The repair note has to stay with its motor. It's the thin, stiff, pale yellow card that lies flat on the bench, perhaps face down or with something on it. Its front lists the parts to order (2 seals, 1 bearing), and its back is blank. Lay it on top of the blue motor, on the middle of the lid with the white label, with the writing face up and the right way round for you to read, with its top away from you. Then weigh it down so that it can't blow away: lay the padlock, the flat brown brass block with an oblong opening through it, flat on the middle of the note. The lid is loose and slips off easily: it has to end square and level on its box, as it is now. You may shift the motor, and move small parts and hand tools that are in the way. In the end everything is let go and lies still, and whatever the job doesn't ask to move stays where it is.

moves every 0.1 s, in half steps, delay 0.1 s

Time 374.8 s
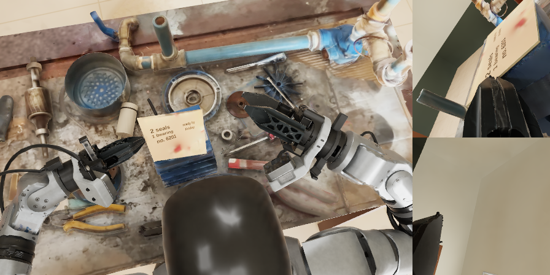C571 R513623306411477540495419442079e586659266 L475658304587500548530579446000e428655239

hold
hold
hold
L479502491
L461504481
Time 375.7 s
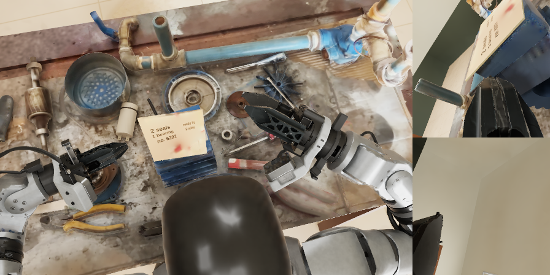C571 R513623306411477540495419442079e586659266 L467659302589508544522578442000e428653240

L449512536460514532500
L443524534450512538500
L442534522446504541500
L442540510444496541500
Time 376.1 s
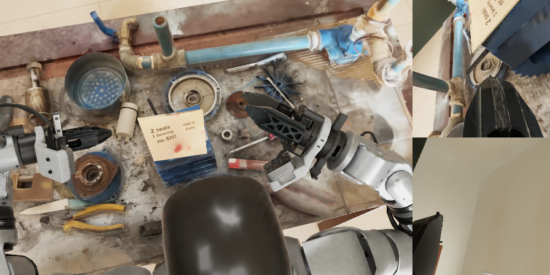C571 R513623306411477540495419442079e586659266 L460659308589534531499568427000e428651250

L446546496448490540500
L451544491455488537500
L449554478450482540500
L445558473445478545500
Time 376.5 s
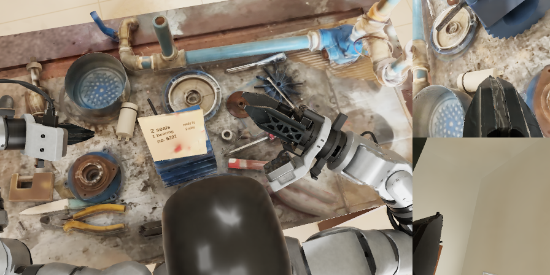C571 R513623306411477540495419442079e586659266 L451664308576561521489545411000e429643255

L436556465446476549500
L435550463451478546500
L428548455455480543520
L423538452460482540520
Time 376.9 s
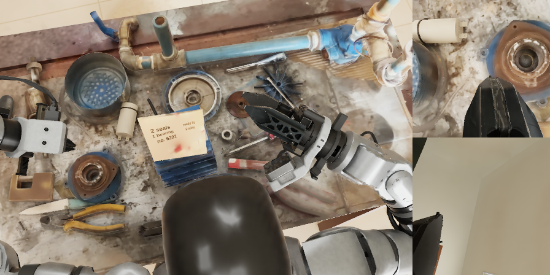C571 R513623306411477540495419442079e586659266 L441670304554584510492517402003e429635254

L412528445471484537540
L402522441478484532529
L406528444486486528533
L414536452488490524520
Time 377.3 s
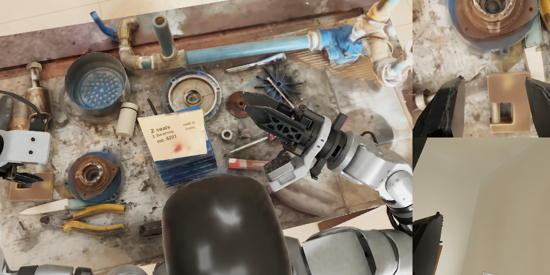C571 R513623306411477540495419442079e586659266 L428673296535594502498503400049e430629252

L445540471494494517510
L472536488498498510500
L490520498
L494510499
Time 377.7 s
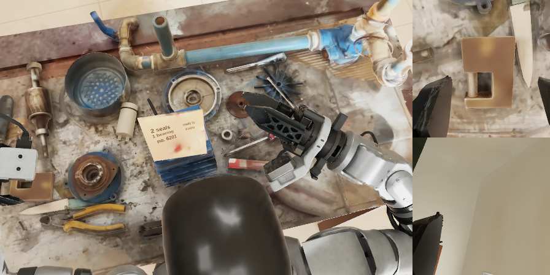C571 R513623306411477540495419442079e586659266 L419679291528596500502500400064e430630251

L496500501
L494500501
L494500501
L494500501
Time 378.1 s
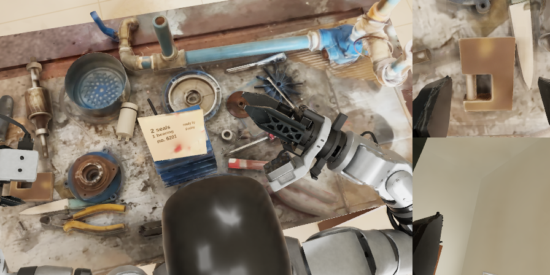C571 R513623306411477540495419442079e586659266 L420680291527596500501500400064e430631252

L496500499
hold
hold
hold
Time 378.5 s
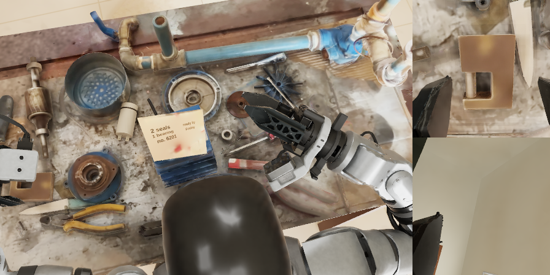C571 R513623306411477540495419442079e586659266 L419680291527596499501499400064e430631252

L507516506
L514532509502498502500
L517544508
L514546503
L504540499
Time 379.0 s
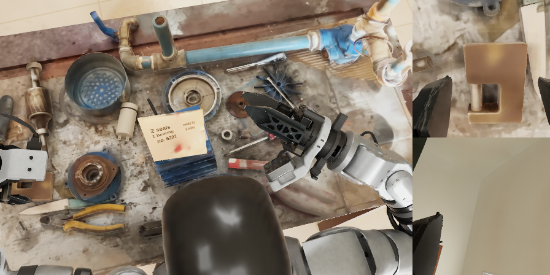C571 R513623306411477540495419442079e586659266 L421685292526597501502500400064e430631252

L504534501
L502520500
L500508500
L500502500500498500477
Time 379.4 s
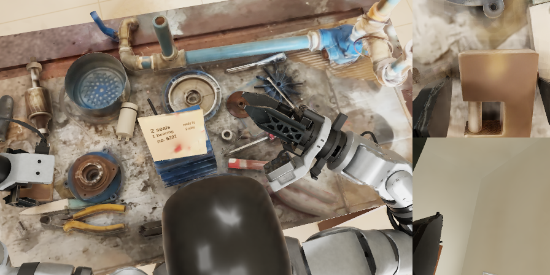C571 R513623306411477540495419442079e586659266 L421690292526597500502500400064e429633253

L500502498498498500477
L500502500500498500486
L500500500500500498489
L500500500500500498489
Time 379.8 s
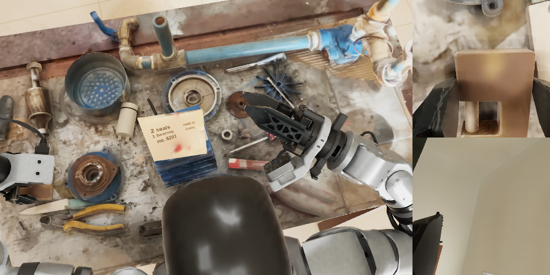C571 R513623306411477540495419442079e586659266 L421690292525597499502499400052e429633253

L500500500500498498489
hold
hold
hold
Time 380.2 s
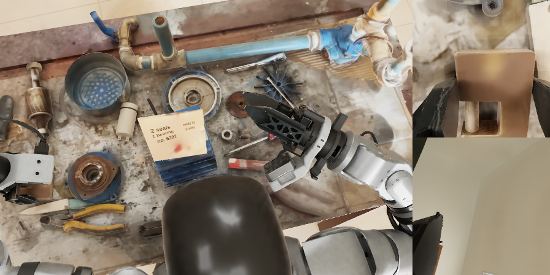C571 R513623306411477540495419442079e586659265 L421690292526597499502499400052e429633253

hold
R524506503500494500500 L502474500
R548510507500488500500 L500446500
R570514507500482500500 L504418517498498508490
R577512505500480500500 L508404539496494518490
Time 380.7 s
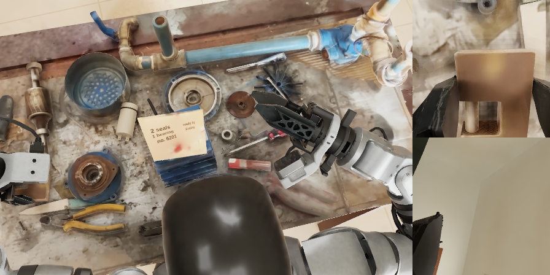C571 R518625307410478537496418442079e587659264 L421686291526597499504498400052e430631253

R565510502500482500500 L523402561494490527490
R549508501500486500500 L539404574493484533490
R525506497502492498500 L571402557511492515490
R511500496 L594400529526500495490
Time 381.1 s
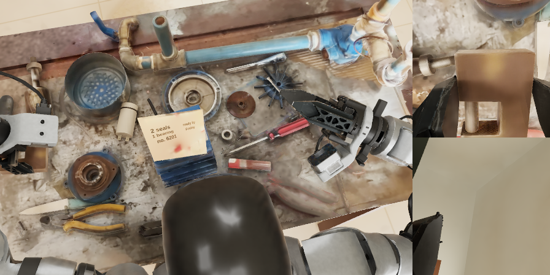C571 R528627309407477529502418443079e587658262 L426670303512599499510497401052e432626256

R501496496 L616414503527504481490
R501494496 L638424504522508482490
R498494498 L650436507511504486490
R498496498 L651442505504500491490
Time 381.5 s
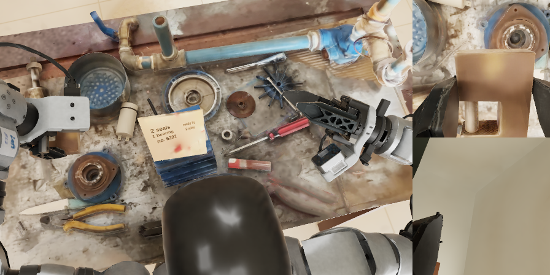C571 R529627309407478528502418442079e587658263 L445656304521597511511509401052e434620254

R498496498 L654452508497498495490e554438545
L651454505495494495490e571434551
L636464506491492496490
L618472504489488495490
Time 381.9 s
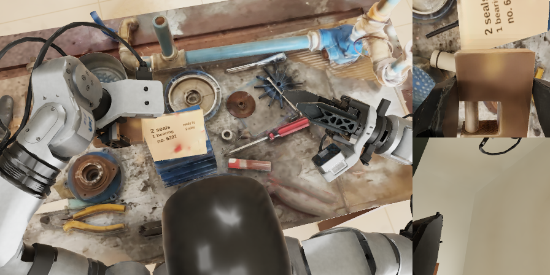C571 R529627308407478528502419442079e587658263 L472649306523597507511505401052e443611261

L594482509497490495490
L578496507499492496490
L542510505501494496490
L520518504
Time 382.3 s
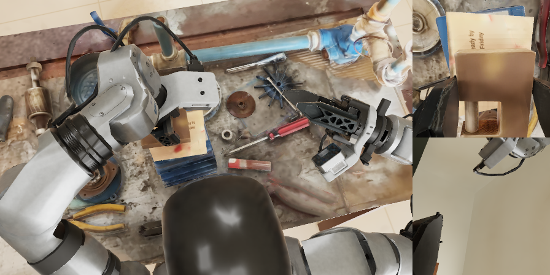C571 R529627308407478528502419442079e587658263 L489650306524597501516498401052e453607269

L503508505507498497490
L503498503506502499490
L503490503506502499490
L501488504506502501490
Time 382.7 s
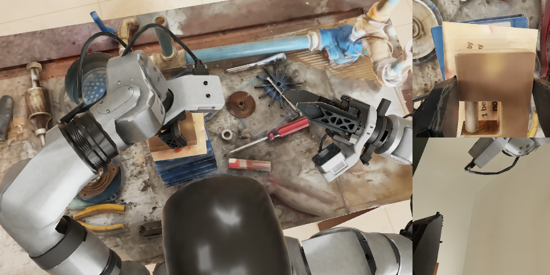C571 R529627308407478528502419442079e587658263 L490653306525597501518497402052e454608271

L501488504506502501490
L501488504506502501490
L501490504506502501490
L501492504
L499494504
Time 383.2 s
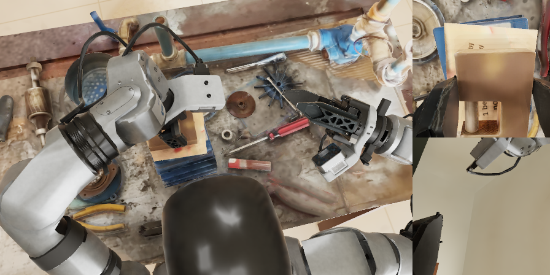C571 R529627308407477528502419442079e587658263 L490652306525597503517498401052e454608270

L500496502
hold
hold
hold
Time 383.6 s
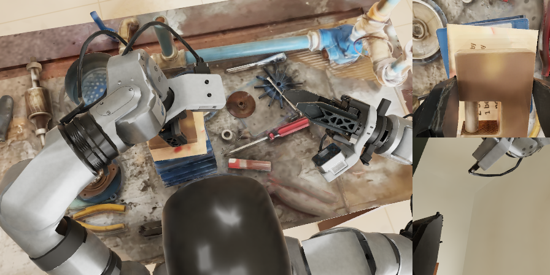C571 R529627308407477528502419442079e587658263 L490652307525597504517500401052e454608270

L502512502
L505524503
L506528501
L505526495
L503516495
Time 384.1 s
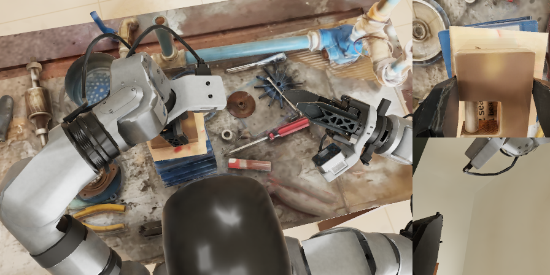C571 R529627308407477528502419442079e587658263 L490654308524597505517501401052e454609271

L501510494
L501506494
L501506494
L501504496
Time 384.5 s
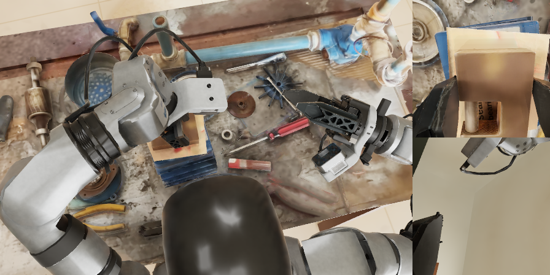C571 R529627308407477528502419442079e587658263 L491655307524597505516501401052e454609272

L501504496
L501504496
L501502496
hold
hold
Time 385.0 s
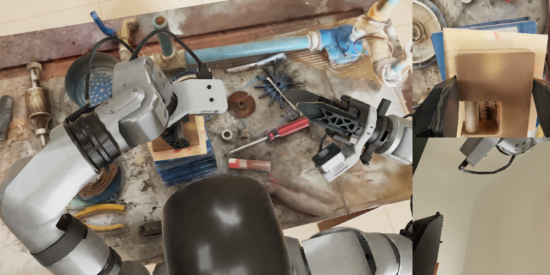C571 R529627308407477528502419442079e587658263 L491656307525597504516499401052e453609272

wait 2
L500502500
L500504500
L500502500500500500518
L500502500500500500518
L498502500500500500513
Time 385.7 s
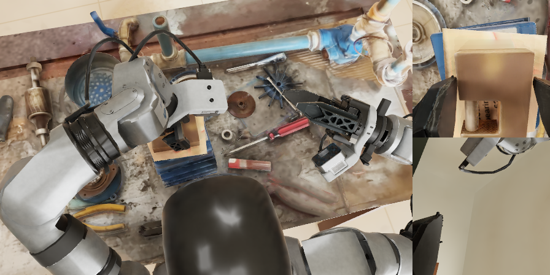C571 R529627308407477528502419442079e587658263 L491656307525597504516500401062e453609272

hold
hold
hold
hold
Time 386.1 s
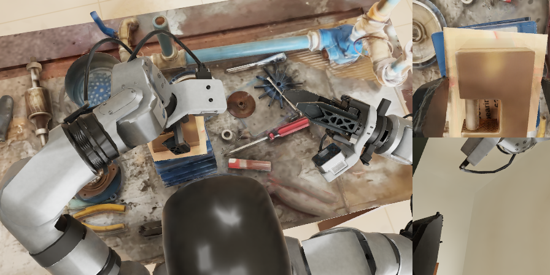C571 R529627308407477528502419442079e587658263 L491656307525597504517500401068e453609271

L500482500
L500460500
L492438506
L484432509502496498500
L443458516506490491500
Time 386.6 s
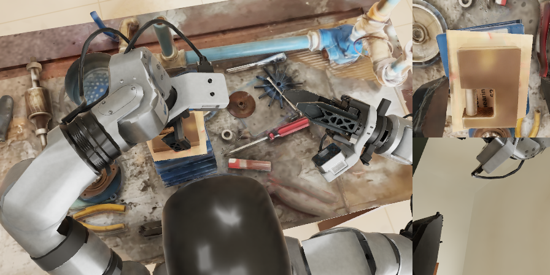C571 R529627308407477528502419442079e587658263 L491649307526597503516499401068e453607270

L409484523512484484500
L386506526513482478500
L390520523512486482500
L405518520511490486500
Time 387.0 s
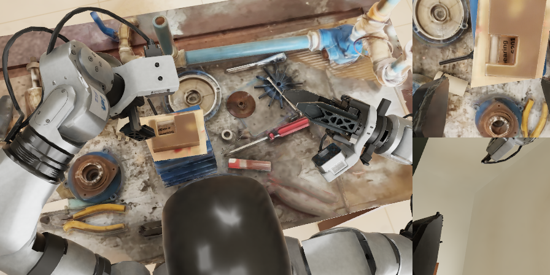C571 R529627308407477528502419442079e587658263 L475645310536592513526503403068e445610264

L420514519510490490500
L446508514508494494500
L461506510505496495500
L480502506
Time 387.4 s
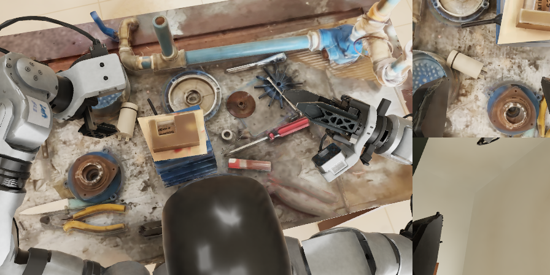C571 R529627308407477528502419442079e587658263 L463648313542588520532506405068e438616259

L491502504
hold
hold
hold
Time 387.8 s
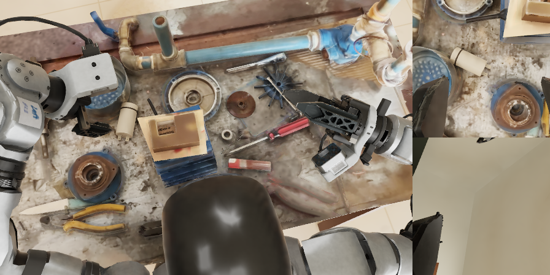C571 R529627308407477528502419442079e587658263 L461648313543588521532507406068e437617259

hold
hold
hold
hold
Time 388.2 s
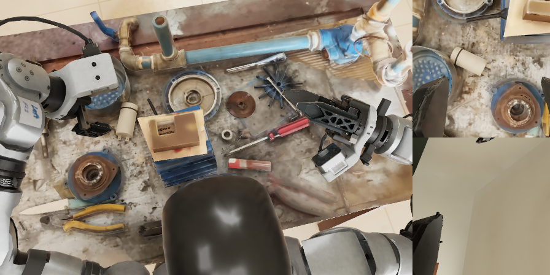C571 R529627308407477528502419442079e587658263 L461648313543588521532507406069e437617259

hold
hold
hold
hold
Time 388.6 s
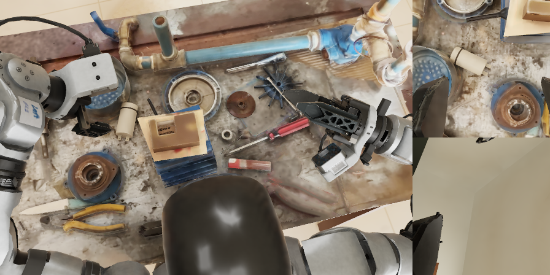C571 R529627308407477528502419442079e587658263 L461648313542588521532507406069e437617259

hold
hold
hold
hold
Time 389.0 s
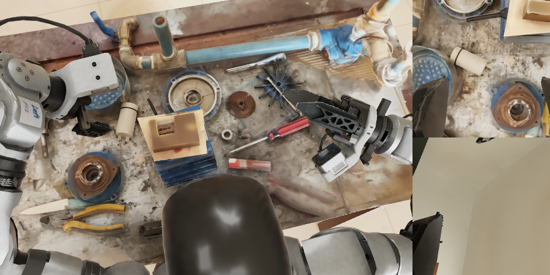C571 R529627308407477528502419442079e587658263 L461648313542588521532507406069e437617259

done
